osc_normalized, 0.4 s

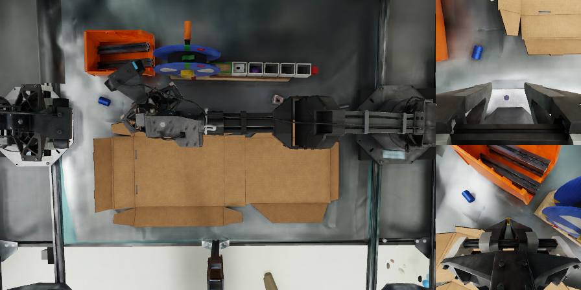R 63 166 28, 32 20 -93, 55 -83 1, 5. L 1 340 143, 0 -22 -97, -100 2 0, 37. Camera -22 5 864, -3 -1 -100, 0 -100 1

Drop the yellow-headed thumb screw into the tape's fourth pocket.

[-0.090, -0.100, 0.321, 0.000, 0.000, 0.000, 1.00, 0.000, 0.000, 0.000, 0.000, 0.000, 0.000, -0.29]
